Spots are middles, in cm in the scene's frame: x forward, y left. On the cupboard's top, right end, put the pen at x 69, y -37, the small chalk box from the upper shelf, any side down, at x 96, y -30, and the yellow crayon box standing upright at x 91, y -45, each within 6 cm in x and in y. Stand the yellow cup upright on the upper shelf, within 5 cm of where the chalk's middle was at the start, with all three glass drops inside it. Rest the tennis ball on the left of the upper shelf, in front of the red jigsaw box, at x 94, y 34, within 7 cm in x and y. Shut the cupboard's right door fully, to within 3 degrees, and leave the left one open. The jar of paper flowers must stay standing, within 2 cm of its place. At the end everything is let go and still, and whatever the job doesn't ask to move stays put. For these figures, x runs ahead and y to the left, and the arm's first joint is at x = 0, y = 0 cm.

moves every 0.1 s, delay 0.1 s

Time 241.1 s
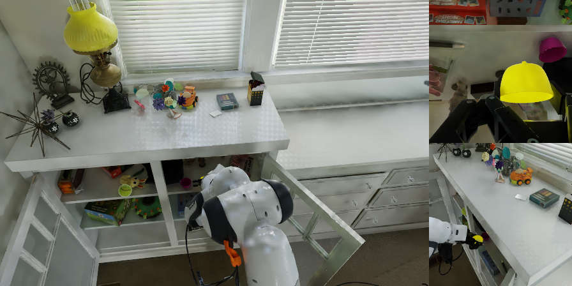C546 R491763443484574565402493484057e520642331

R503535540504506504490
R504536542504506503490
R505537544504505503490
R509536549505504502490
R513534553505502500490
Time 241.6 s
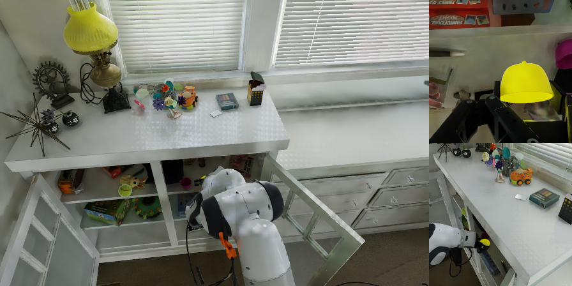C546 R492774452485573567401492487057e519655339

R514529551505501500490
R516523553505498498490
R517519555505496496490
R516516550504495495490
R515516551504495495490
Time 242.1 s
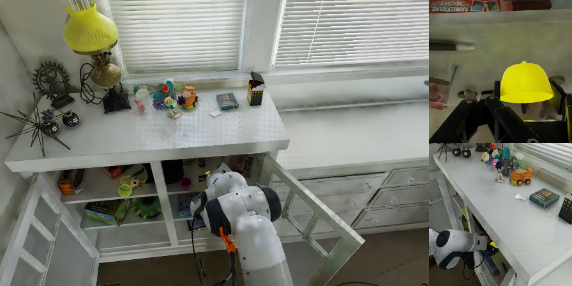C546 R497781467486569571401494487057e521668346

R512516549503495496490
R509515542503496497490
R506516538502497498490
R504516534502498498490
R502515529
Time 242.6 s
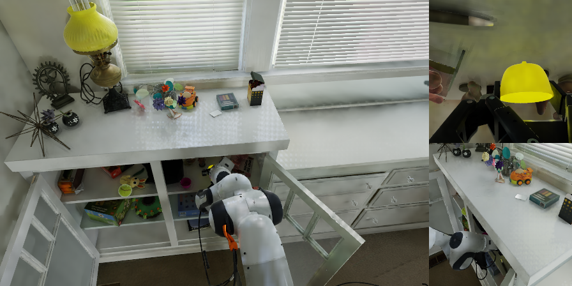C546 R500783479486568572402499483057e525678349

R502517524
R504519519
R505519515
R506519513
R507516512
